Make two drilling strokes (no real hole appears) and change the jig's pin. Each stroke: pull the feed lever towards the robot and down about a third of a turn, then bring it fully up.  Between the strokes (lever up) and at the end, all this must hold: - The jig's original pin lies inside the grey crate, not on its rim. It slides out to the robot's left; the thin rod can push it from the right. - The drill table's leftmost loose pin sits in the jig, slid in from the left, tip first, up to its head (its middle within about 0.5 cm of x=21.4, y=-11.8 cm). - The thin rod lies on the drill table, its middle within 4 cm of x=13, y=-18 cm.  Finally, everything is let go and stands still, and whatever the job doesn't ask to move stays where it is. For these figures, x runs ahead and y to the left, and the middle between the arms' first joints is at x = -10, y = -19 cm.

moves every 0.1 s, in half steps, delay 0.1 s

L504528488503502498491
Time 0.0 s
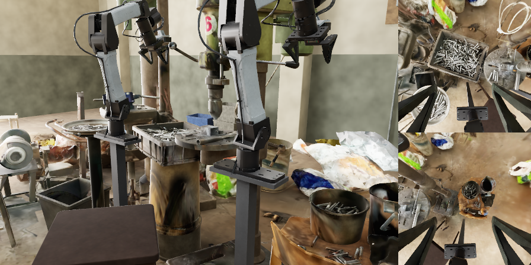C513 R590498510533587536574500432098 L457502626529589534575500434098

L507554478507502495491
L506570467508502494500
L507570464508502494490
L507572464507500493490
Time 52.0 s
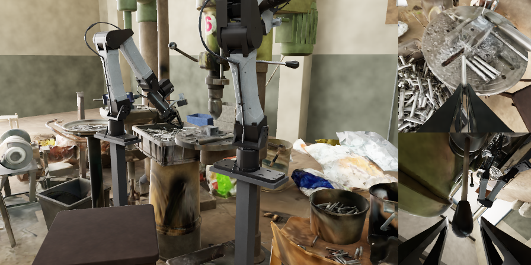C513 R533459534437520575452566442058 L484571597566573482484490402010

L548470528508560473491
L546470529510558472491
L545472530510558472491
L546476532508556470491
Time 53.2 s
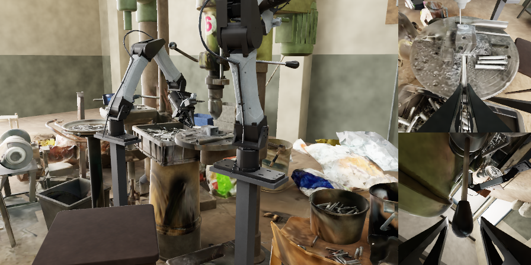C513 R533459534437520575452566442058 L496573607548564440424495435010

L530496494499516488491
L524494496498512489491
L519490496499508491491
L518488498499504491491
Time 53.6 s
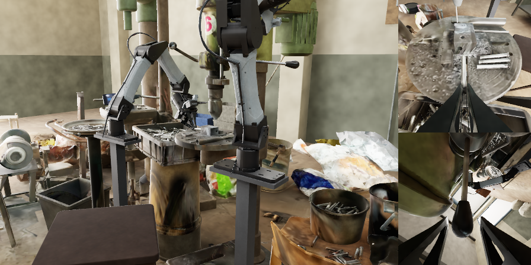C513 R533459534437520575452566442058 L497574606545563437420497440010

L518486498497502492491
L518486498497502492491
L518486498497502492491
L515490497498502494491
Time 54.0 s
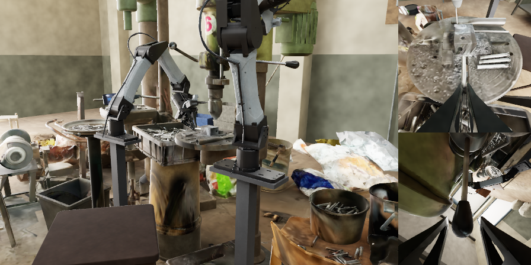C513 R533459534437520575452566442058 L498574607545563437419499441010

L509494496
L503496498
hold
hold
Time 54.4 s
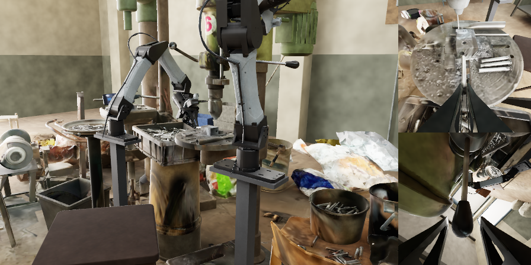C513 R533459534437520575452566442058 L499573606546561436419500441010

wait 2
L504500499
L508498497499500498491
L508498494
L509500492
L508502494
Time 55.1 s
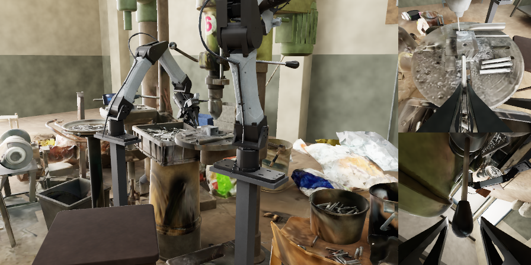C513 R533459534437520575452566442058 L500572605546561435419500442010

L509504496
L509506499499498503491
L510506500
L510506500
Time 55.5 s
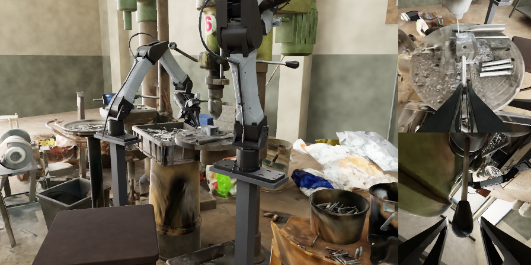C513 R533459534437520575452566442058 L501572604546560435418500443010

L509504496502498503491
L507500493505494507491
L502494489508492509491
L498488487511488512491
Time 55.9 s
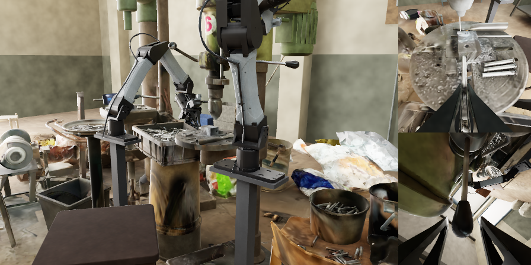C513 R533459534437520575452566442058 L502573604546561436419500442010

L494482492515486514491
L493482493516488516491
L492484496513488515491
L492488498510490510491
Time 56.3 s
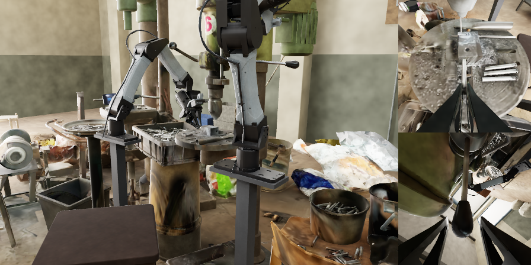C513 R533459534437520575452566442058 L503572603545567441421499439010

L492490498507492507491
L493492500505494504491
L493492500505496504491
L493492500506496501491
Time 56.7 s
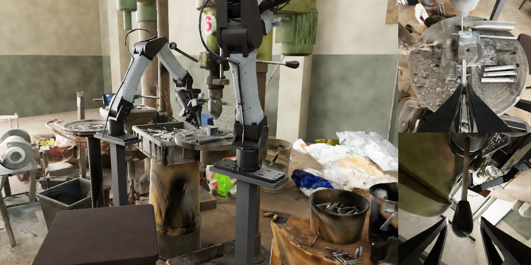C513 R533459534437520575452566442058 L503572602544569443422497437010

L493492500506496501491
L496492501
L498494501
L500496500
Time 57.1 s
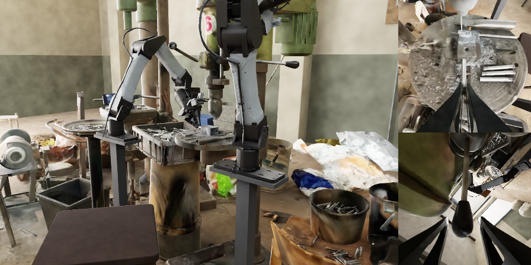C513 R533459534437520575452566442058 L502571602544571445423498436010

L500496500
L500496500
hold
hold
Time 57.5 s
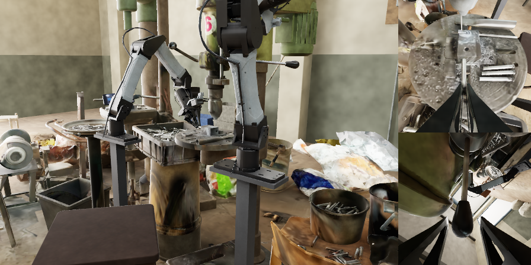C513 R533459534437520575452566442058 L502571602544571446424498436010

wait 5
L503498498
L503498498
hold
L508496497
L514494493497500495491
L522494483
L530494472494500499491
L530494465492498503491
L531496467493498505491
L527496472493496505491
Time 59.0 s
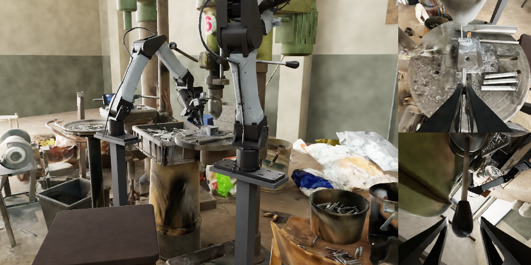C513 R533459534437520575452566442058 L506571599544570444423499437010

L524498474495496506491
L516498484496496505491
L509500492
L506500498499498503516
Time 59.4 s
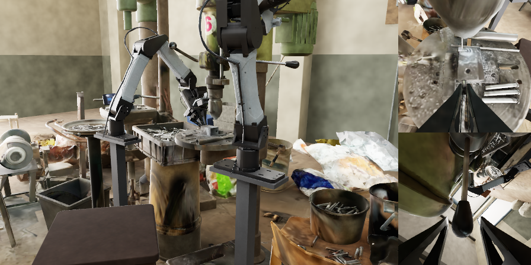C513 R533459534437520575452566442058 L508570595543570443423496436010

L506500501499498503516
L506500501501498502512
L502506503
L502506503
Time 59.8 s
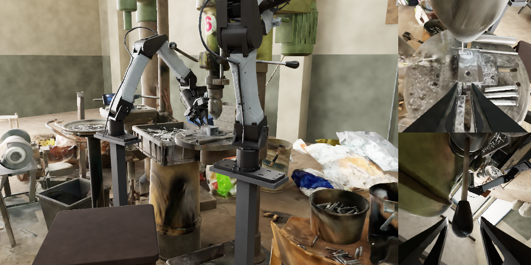C513 R533459534437520575452566442058 L509570594544568442423495436025

L501506504
L490506517
L479506529504500499500
L473504535506502498500
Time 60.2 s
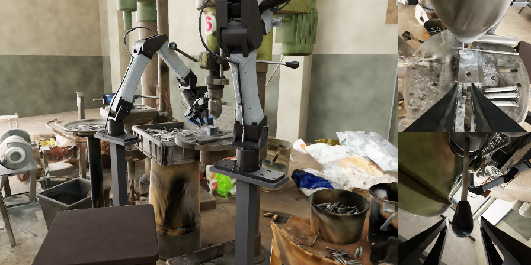C513 R533459534437520575452566442058 L509570594544569442424495436025

L467506544508500497500
L474512537513502501500
L480518528516504506500
L486518515513504508475
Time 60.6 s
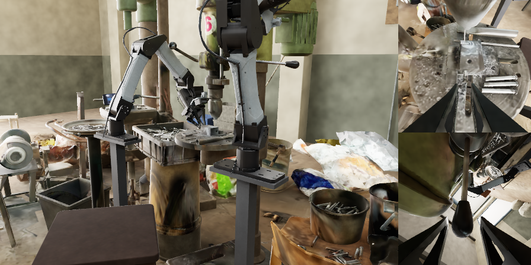C513 R533459534437520575452566442058 L506570599545570445424497435025

L491514508509502506475
L502508496505502507494
L510506486502502506500
L510504486
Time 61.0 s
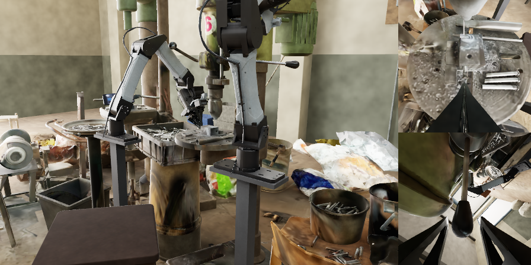C513 R533459534437520575452566442058 L505572599542573447424497435000

L513504487
L512504492
L510504490499498503500
L509502489
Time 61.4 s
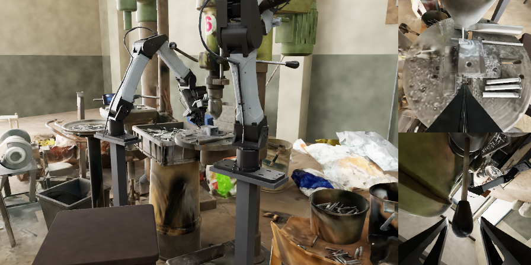C513 R533459534437520575452566442058 L507572597541574446423496436000

L509502489
L511502488
L506502491499500503500
L501502494
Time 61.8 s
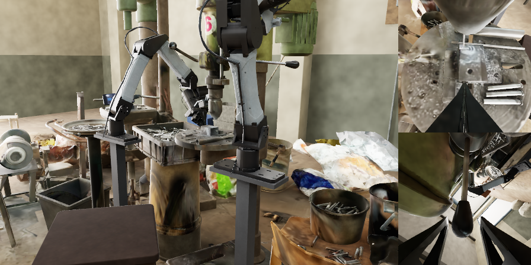C513 R533459534437520575452566442058 L509572595541574446424496436000

L502502496
L502502496
L502502496
L502502496
L502502496
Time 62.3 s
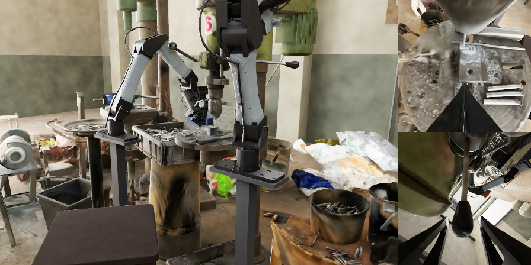C513 R533459534437520575452566442058 L509572595541574447424495435000

L504500495
L502500496
L502500496
L502500496
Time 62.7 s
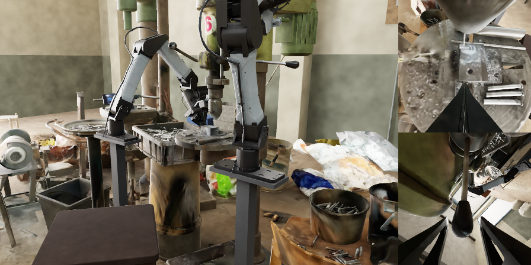C513 R533459534437520575452566442058 L509572595540575447424495435000

L502500496
L502500496
L502500496
L502500496
L489488512497500499521
L478474527497500499521
L462456548498500494534
L451446570504500488522
L447440582508500483527
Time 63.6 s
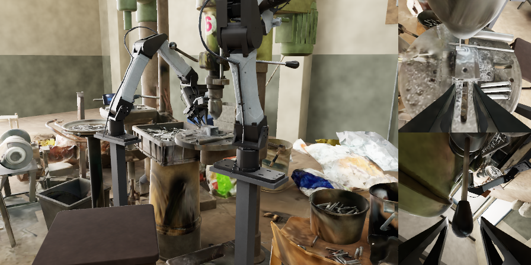C513 R533459534437520575452566442058 L506568596538573443424490436036

L452436579511504478518
L470456555511504480508
L483476536511504485500
L486490519509504492500
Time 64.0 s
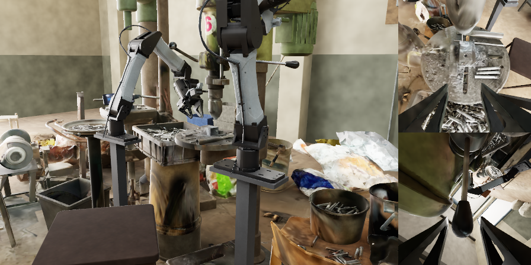C513 R533459534437520575452566442058 L500561605543571444423495436059

L487492516507500495500
L488492518505500497500
L488492518
L490494517
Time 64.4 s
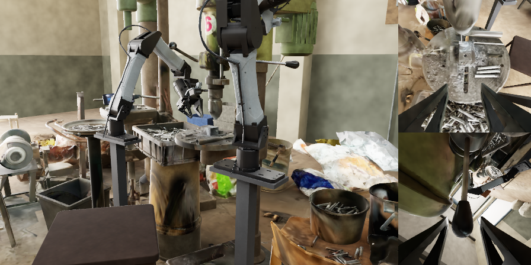C513 R533459534437520575452566442058 L500560605543570444422498437059

L493496512
L496498505
hold
hold
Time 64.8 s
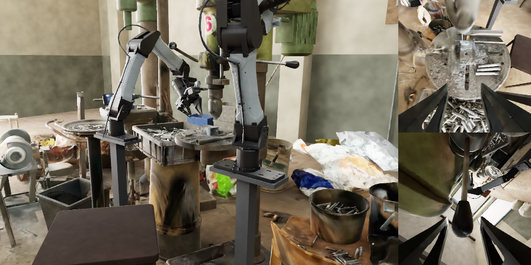C513 R533459534437520575452566442058 L499559607544570445422500437059

hold
hold
R500500500500500500471
R502500499500500500471
R500500500500500500486
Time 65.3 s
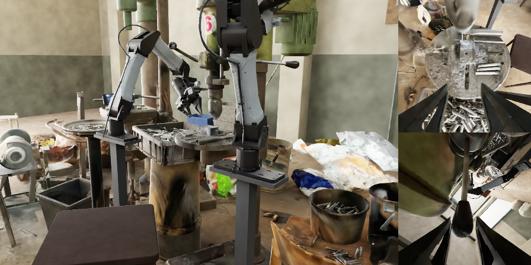C513 R533459534437520575452567442038 L499559607544571445422500437059

hold
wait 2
R480516489511496488506
R461532478522492475500
R448548470530488465500
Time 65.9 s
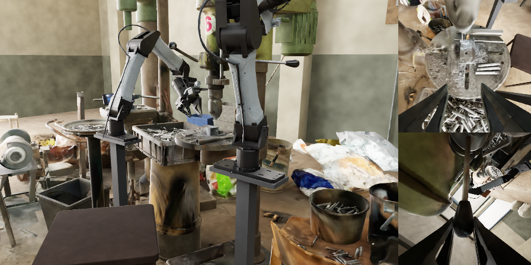C513 R531460534436519575455570444034 L499559607544571445422500437059

R445556470529488461500
R448564470529486461500
R450568473528484459500
R456574475528482459500
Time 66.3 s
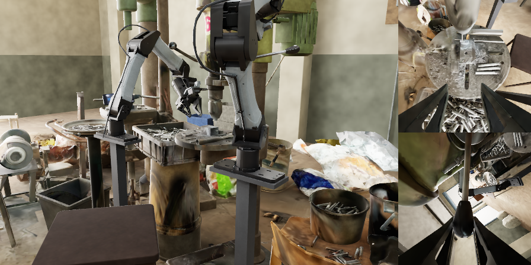C513 R523468529436520574475586456034 L499559607544571445422500437059

R458576478527482457500
R465582480527482457500
R469584483525482456500
R475588485524480454500
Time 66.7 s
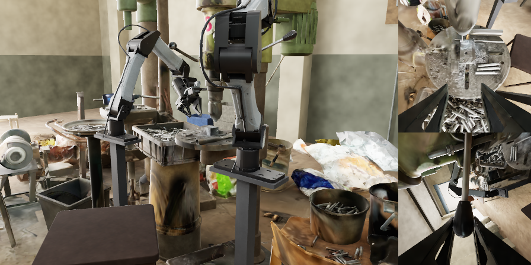C513 R516480525434523572499595469034 L499559607544571445422500437059

R479590488524480454500
R486592490523480453500
R491592494522482451500
R497592495522482451500
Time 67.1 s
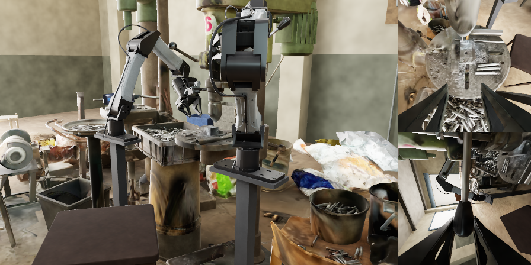C513 R513493523434529569524595482034 L499559607544571445422500437059

R502594499523482448500
R509596503521482446500
R516596506520482445500
R523594509518482444500
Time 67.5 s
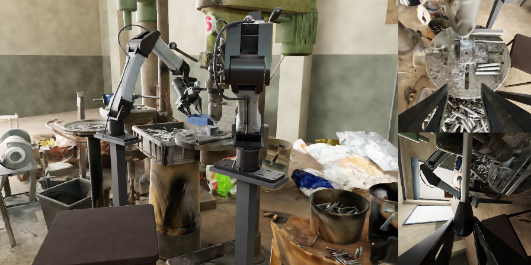C513 R513506524436538567548588496034 L499559607544571445422500437059

R529594514516484443500
R537594518516484443500
R544594521517484440500
R550590524514486439500
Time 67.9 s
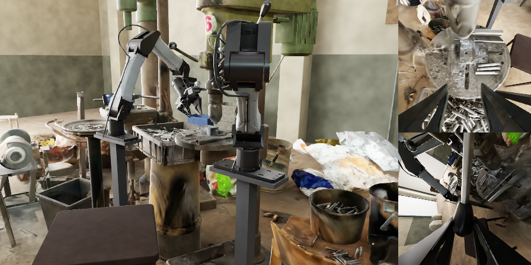C513 R516519526442548566569572507034 L499559607544571445422500437059

R554586526513488438500
R562582530513490438500
R567578534510490437500
R574570537510492437500
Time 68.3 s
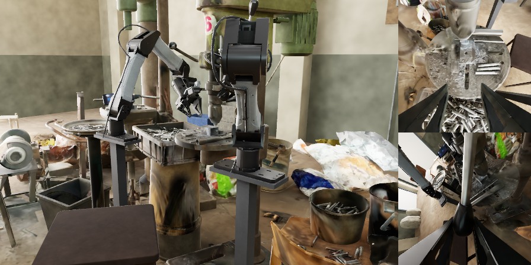C513 R523530529453558566585550517034 L499559607544571445422500437059

R576564537510494437500
R557544526507498454500
R536526514504500473500
R498500494497502502500
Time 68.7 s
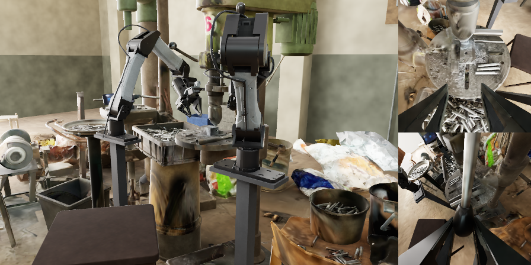C513 R532538534466565568594525522034 L499559607544571445422500437059

R469484480491504526500
R452466470489506541500
R443452466488508550500
R444444468486510553500
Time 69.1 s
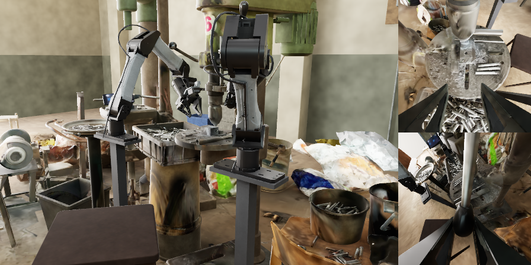C513 R528535532460562567591536520034 L499559607544571445422500437059

R447438469484512555500
R451430471484512555500
R455426473482514556500
R460420477482514556500
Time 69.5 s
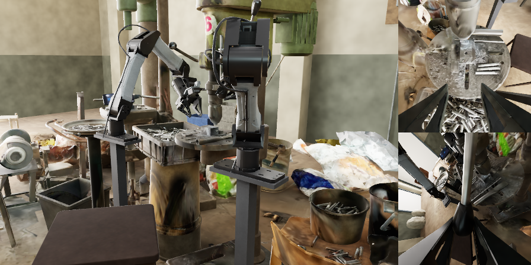C513 R520525527447554566579560513034 L499559607544571445422500437059

R464418479481516557500
R470414482478516556500
R474410484476518557500
R481406486478518556500
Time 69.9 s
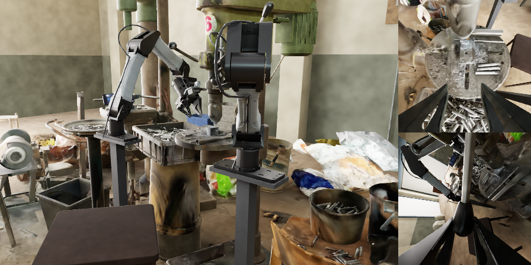C513 R514513524439544566560580503034 L499559607544571445422500437059

R486406490477520555500
R494404495475520556500
R501402497474520554500
R504402499474518554500
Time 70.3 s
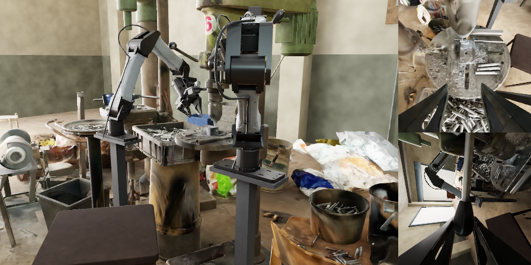C513 R512499523435534568537592489034 L499559607544571445422500437059

R511404502473518553500
R519408506472518551500
R523410509472518551500
R528414512471518549500
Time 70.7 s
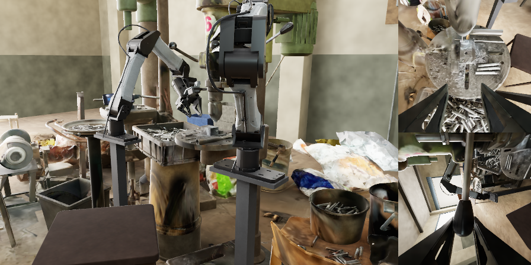C513 R514484524434526570510596474034 L499559607544571445422500437059

R535418515470518548500
R540422519468516549500
R542428519467516547500
R547432523466516545500
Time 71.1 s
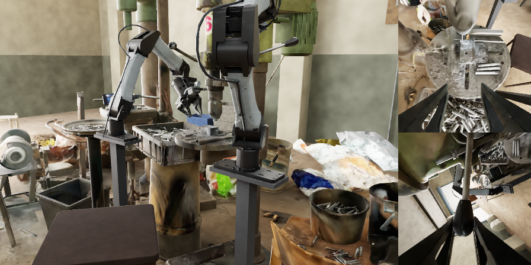C513 R520471527435521573485590460034 L499559607544571445422500437059

R551436525466516545500
R555444528466514545500
R558448528465512544500
R540466519475508531500
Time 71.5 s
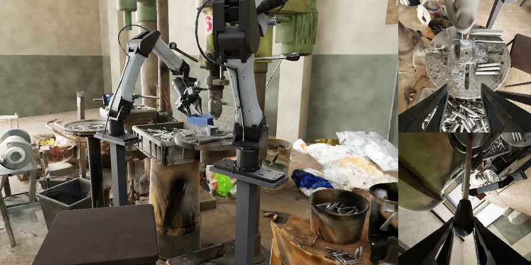C513 R529461532436520574462575446034 L499559607544571445422500437059

R521484512488504518500
R508498504493504507500
R507500503495504506500
R507500503495504506500
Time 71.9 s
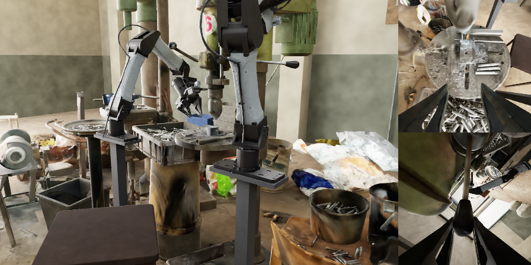C513 R533459534436520574455568443034 L499559607544571445422500437059

R507502503495504506500
R504502502495502506500
R504502502495502506500
R504502502495502506500
R504502502496502505500
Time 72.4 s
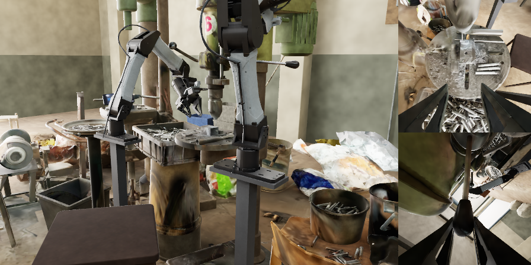C513 R533459534436520574454568443034 L499559607544571445422500437059

R504502502495502503500
R504502502
R504500502
hold
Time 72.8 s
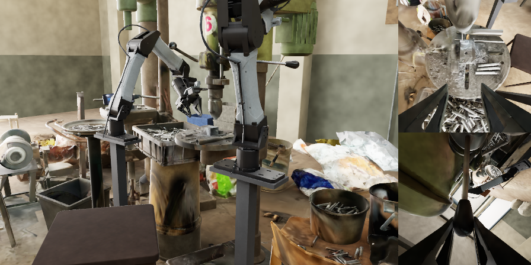C513 R533459534436520574453566442034 L499559607544571445422500437059

hold
R500502500502500499527
R497502499504500495527
R505500489512506482514
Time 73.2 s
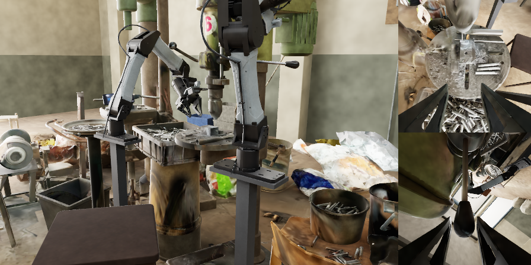C513 R533459535436520574450562440053 L499559607544571445422500437059

R514496481519514468500
R521492471522520458500
R520490465525522451500
R521490464524524447500
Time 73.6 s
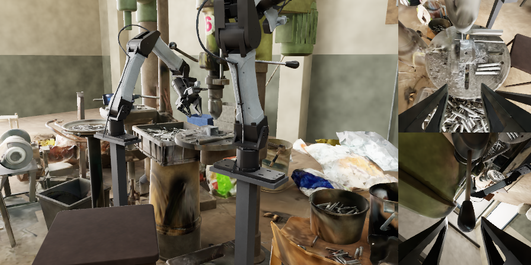C513 R537458533445522581448566446060 L499559607544571445422500437059

R521490464522524444500
R512494475517514454500
R511496478514512457500
R512494479514512457500
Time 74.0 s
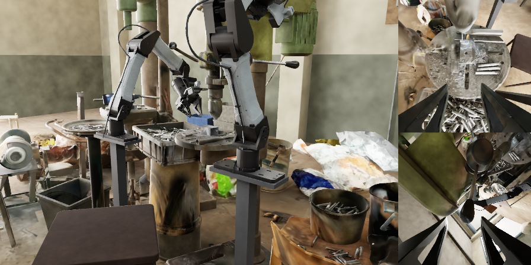C513 R541457528461525588452577457060 L499559607544571445422500437059

R510490476513512455500
R501488477513506459500
R501488480512506460500
R501488480510506462500
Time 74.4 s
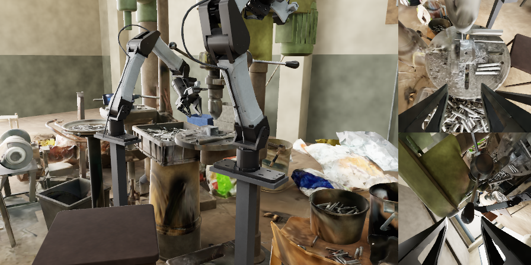C513 R544457525471528591457581461060 L499559607544571445422500437059

R502488479510506462500
R501486477511506459500
R498488479510504462500
R494488485509500467500
